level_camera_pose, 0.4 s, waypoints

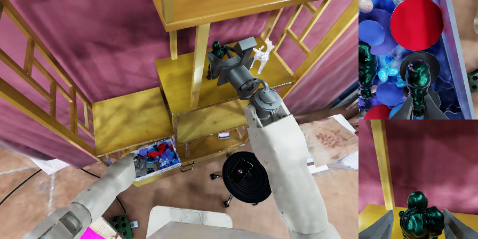R 117 376 428, -43 0 90, 90 0 43, 57. L -212 1052 235, 6 99 8, 1 8 -100, 12. Base. Head 6 62. Camera 1099, 0 88 47, 100 0 0
R529594357457500590590500543057 L447763309506599508501508400012 B500500500 E500500

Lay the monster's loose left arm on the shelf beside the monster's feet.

L447763309506599508501508400007
